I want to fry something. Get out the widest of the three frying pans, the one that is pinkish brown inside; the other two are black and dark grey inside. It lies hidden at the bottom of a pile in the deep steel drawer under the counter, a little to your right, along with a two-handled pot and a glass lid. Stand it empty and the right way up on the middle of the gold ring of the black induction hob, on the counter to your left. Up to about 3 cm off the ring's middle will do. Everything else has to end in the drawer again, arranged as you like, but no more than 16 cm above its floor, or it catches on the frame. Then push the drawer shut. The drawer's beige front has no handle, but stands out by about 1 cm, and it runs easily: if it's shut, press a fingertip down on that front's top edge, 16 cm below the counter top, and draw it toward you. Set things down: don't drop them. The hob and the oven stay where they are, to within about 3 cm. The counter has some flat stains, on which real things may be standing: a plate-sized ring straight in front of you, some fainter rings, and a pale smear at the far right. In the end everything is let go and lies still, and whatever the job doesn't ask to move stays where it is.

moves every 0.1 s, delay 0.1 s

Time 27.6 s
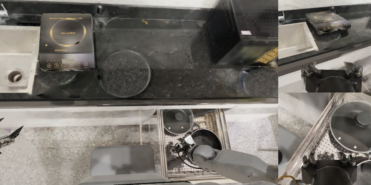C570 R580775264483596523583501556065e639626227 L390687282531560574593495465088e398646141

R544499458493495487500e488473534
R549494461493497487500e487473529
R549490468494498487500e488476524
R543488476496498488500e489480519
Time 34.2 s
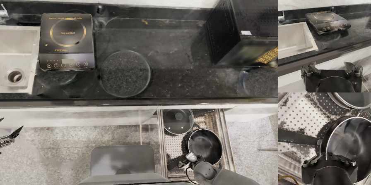C570 R613784244525595520573468560005e639639200 L390687282531560574593495465088e398646141

R492488511503511498500e499511500
R492479511501509500500
R492465510501505500496
R495455510e509457533
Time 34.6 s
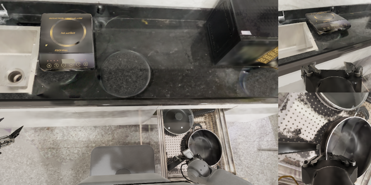C570 R610777247531593518581464546005e639641198 L390687282531560574593495465088e398646141

R495470508e506469525
R495488506
R500497503
R503497506
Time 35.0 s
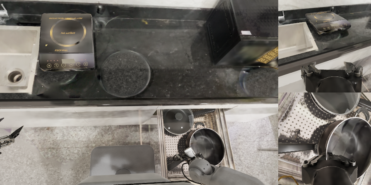C570 R608770247530594518581465547005e640633204 L390687282531560574593495465088e398646141

R502497506
R501498505
R501498505
R501499504
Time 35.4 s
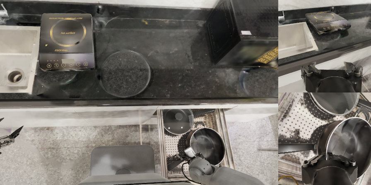C570 R609770248531593519581464547005e640633204 L390687282531560574593495465088e398646141

R501499503
R501499502
hold
hold
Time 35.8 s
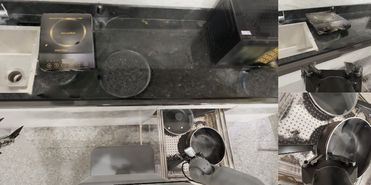C570 R609769249531593519580463547005e640633202 L390687282531560574593495465088e398646141

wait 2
R500496498500495500496
R501491496500491499496
R503486491500487499496e495480473
R503483489500483499496e493471474
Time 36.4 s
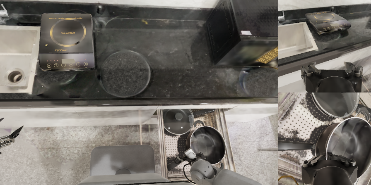C570 R609767248530593523575462555005e639630197 L390687282531560574593495465088e398646141

R505480488500482498496
R504480488499482498496
R504473492500482499496e471473437
R506466496500483499496e458474423
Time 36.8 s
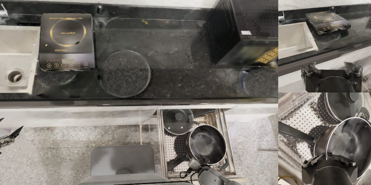C570 R610759245524592530556462573005e633618182 L390687282531560574593495465088e398646141

R508455503501484499496
R507447509502483499496
R508443511502483499496e439484442
R509444509501484499496e444491454
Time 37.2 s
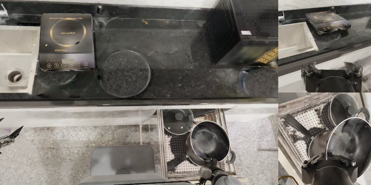C570 R612739245513593535533462587005e611607153 L390687282531560574593495465088e398646141

R510442512502484498496
R510442511501483498496
R509444508500483499496e470501482
R511444509501484499496e477507485
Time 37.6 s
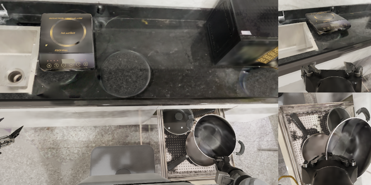C570 R613719248505592538513462592005e596604142 L390687282531560574593495465088e398646141

R513443510502484498496
R513443509502484498496
R513444507501484499496e503507499
R513444508500484499496e511513501
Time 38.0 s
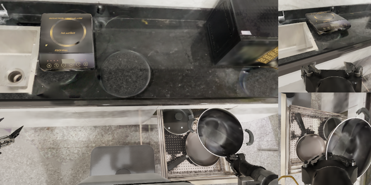C570 R615694251494592538487462592005e591604139 L390687282531560574593495465088e398646141

R510464509502491499496
R507486505
R503498500
R501498501
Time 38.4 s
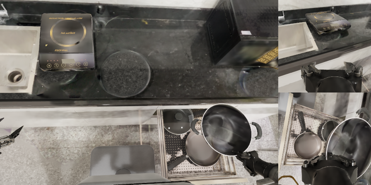C570 R617686253492592538479461590005e593606139 L390687282531560574593495465088e398646141

R501498501
hold
hold
hold
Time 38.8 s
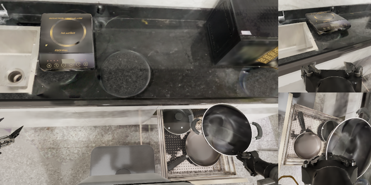C570 R617685253492592539479461590005e593607139 L390687282531560574593495465088e398646141

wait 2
R501501503e504501502
R503503510e514504507
R505506521500498500496e529509514
R506509532e542513523
R504511542500497500496e550517533
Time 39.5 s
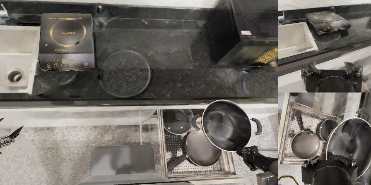C570 R619687259492592539478460589005e601609144 L390687282531560574593495465088e398646141

R501512551499496500496e555520543
R496512559500496500496e556523553
R491510564500496500496e552524560
R484509567500496500496e547524567
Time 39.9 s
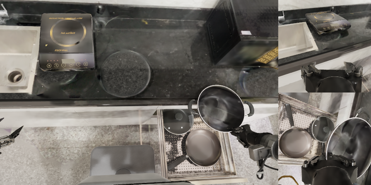C570 R618691281490592538474461588005e622617162 L390687282531560574593495465088e398646141

R477507568501495500496e540522571
R472505565501495500496e531520571
R469504559500496499496e522518569
R468502552501497499496e515515564
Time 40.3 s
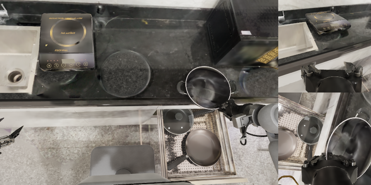C570 R608694307488592537469461587005e637626190 L390687282531560574593495465088e398646141

R470500542e508511552
R477499530500498500496e504507540
R486499518e502504525
R495499508e500501510
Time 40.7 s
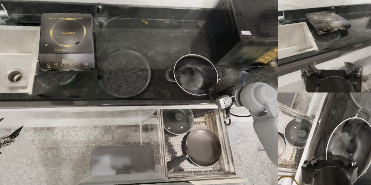C570 R597694322487592537466461585005e640630209 L390687282531560574593495465088e398646141

R500500502
hold
hold
R500499502
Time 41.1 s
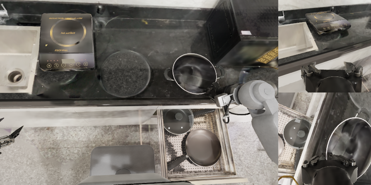C570 R597694323487592537466461586005e641630211 L390687282531560574593495465088e398646141

R500499502
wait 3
R500501500
R500503500
R500505500
R500506500
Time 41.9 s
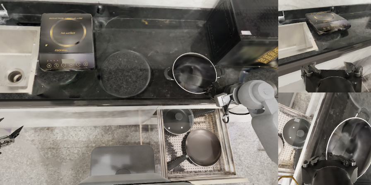C570 R596695324487592538466460585005e641630211 L390687282531560574593495465088e398646141

R500507499
R500507500
R500507499
R500506499
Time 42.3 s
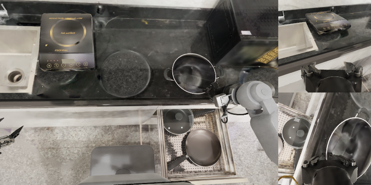C570 R596697324487592538466460585005e641630212 L390687282531560574593495465088e398646141

R500506499
R500507500
R500507499
R500507499
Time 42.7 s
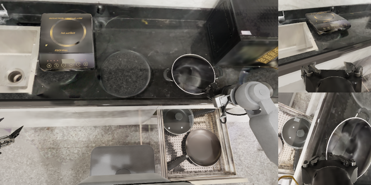C570 R596699324487592538466460585005e641630212 L390687282531560574593495465088e398646141

R500506499
R500506499
R500507499
R500508498
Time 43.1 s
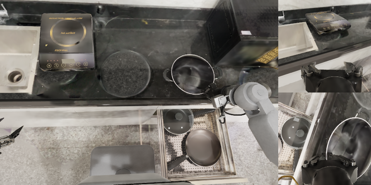C570 R596700325487591539466459585005e641630212 L390687282531560574593495465088e398646141

R500508497
R500507495
R500507495
R501507495
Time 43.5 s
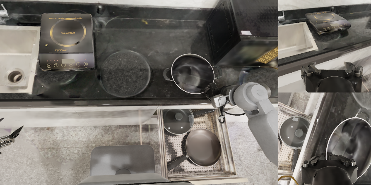C570 R596700326487591539466459585005e641630212 L390687282531560574593495465088e398646141

R501507495
R501507495
R500500500500500500496
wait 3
R500501499500500500524
R500501499500500500524
R501502498499500500520
R501502498499500500505
hold
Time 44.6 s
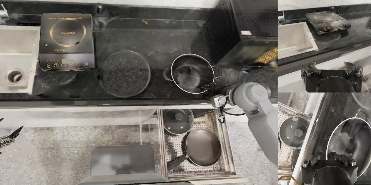C570 R596700326487591539466459584027e641630211 L390687282531560574593495465088e398646141

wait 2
R501492496
R502483493
R503470487
R503463480
